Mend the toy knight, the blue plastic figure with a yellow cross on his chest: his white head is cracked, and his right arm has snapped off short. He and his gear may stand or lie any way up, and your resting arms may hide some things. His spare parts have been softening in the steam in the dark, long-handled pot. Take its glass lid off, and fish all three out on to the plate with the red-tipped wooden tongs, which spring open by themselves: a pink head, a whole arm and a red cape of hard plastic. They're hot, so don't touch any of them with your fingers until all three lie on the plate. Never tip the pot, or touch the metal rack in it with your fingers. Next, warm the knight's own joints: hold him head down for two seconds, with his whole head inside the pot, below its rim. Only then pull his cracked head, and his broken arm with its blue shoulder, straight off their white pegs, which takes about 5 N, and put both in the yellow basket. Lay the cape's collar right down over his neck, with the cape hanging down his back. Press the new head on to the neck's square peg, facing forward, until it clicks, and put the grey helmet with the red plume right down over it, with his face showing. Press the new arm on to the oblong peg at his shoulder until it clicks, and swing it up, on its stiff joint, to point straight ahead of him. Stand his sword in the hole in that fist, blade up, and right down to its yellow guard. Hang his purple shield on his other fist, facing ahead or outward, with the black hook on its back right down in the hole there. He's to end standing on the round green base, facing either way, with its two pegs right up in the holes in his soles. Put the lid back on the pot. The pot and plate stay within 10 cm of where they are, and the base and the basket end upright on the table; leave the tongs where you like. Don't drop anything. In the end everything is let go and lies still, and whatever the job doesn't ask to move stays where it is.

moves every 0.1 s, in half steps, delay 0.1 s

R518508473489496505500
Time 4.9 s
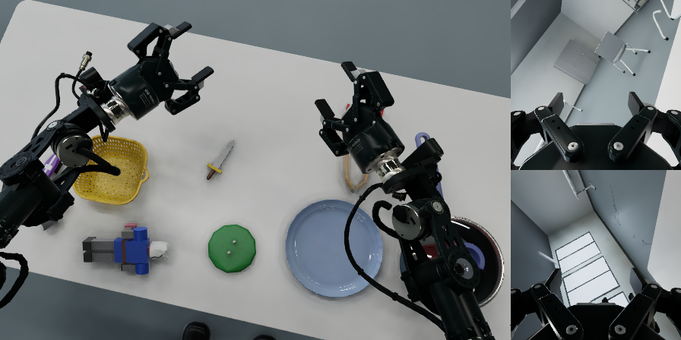C574 R531679346457514589537412531089e575664226 L480680361576504565467416544088e405654265

R537516445480492509500
R565526419473492513500
R574532404465492517500
R578534397465496517494
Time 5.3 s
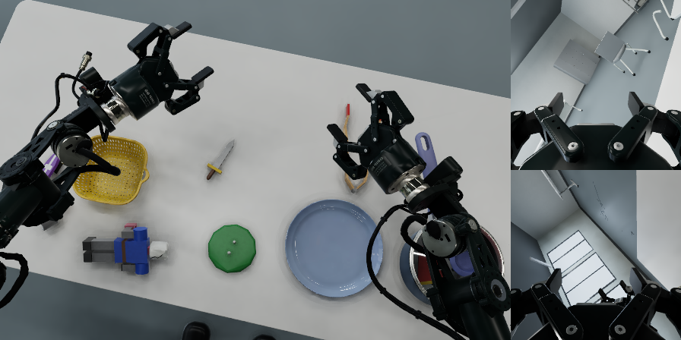C574 R538682334450523583542423547088e583663218 L480680361576504565467416544088e405654265

R578532395467498517494
R577536393465502517494
R580534394466506519500
R580534394466510519500e547440419
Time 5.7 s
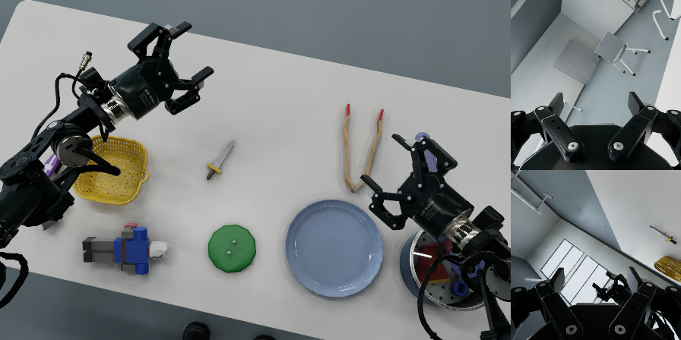C574 R552688313444534575552444564082e593658202 L480680361576504565467416544088e405654265

R582534396468512519500e544426424
R586534395468516519500
R586534395468520521500
R587536398470526520495
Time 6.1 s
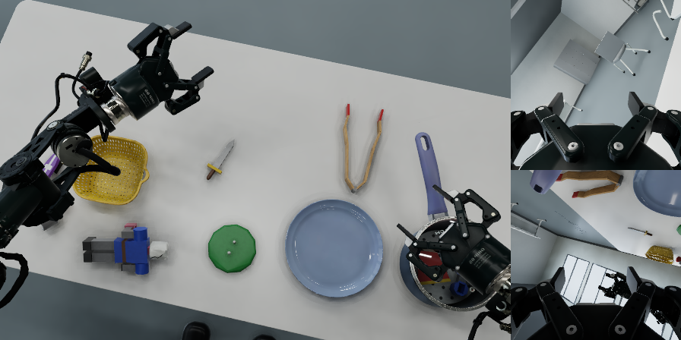C574 R567693293444541572566469568081e601646187 L480680361576504565467416544088e405654265

R590538402470530520495e513422447
R590546408472536520500e508426461
R596554417475540515500
R574550435480534511500
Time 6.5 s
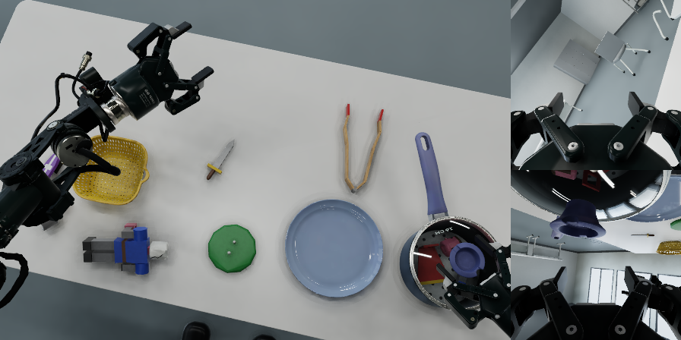C574 R585700275455546577584493554077e602634176 L480680361576504565467416544088e405654265

R556542454487528507500
R528520480495514503500
R510508491
hold
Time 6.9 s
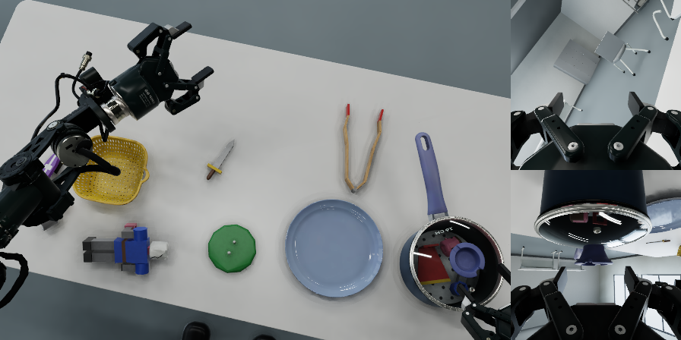C574 R594706268464550579591500541077e602631173 L480680361576504565467416544088e405654265

hold
hold
R496510518
R491520536
R487516538502502499500
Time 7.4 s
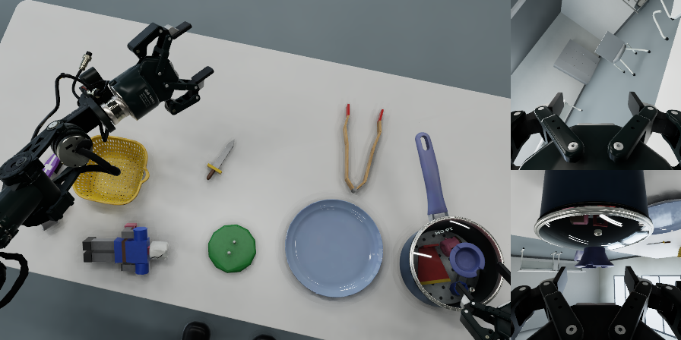C574 R594708269465550579591501541077e602633173 L480680361576504565467416544088e405654265

R490510532
R491510521
R492508517
R496504509
